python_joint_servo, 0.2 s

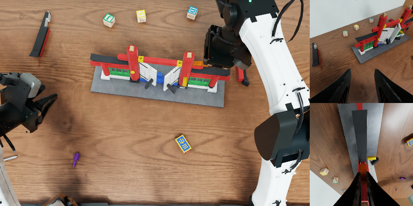R joints 14 120 121 -85 -12 111, 402 -113 188, 4 21 -98, -99 11 -2, 10. L joints 36 70 52 -46 56 59, 288 293 220, 70 -51 -50, -59 -81 0, 41. Camera 31 37 885, 33 -1 -94, 1 -100 1
right.servo_j([0.253, 2.096, 2.110, -1.478, -0.214, 1.931])
right.gripper.move(0.010)
left.servo_j([0.625, 1.228, 0.913, -0.799, 0.984, 1.023])
left.gripper.move(0.041)

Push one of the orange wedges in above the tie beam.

right.servo_j([0.255, 2.110, 2.123, -1.490, -0.213, 1.932])
right.gripper.move(0.000)
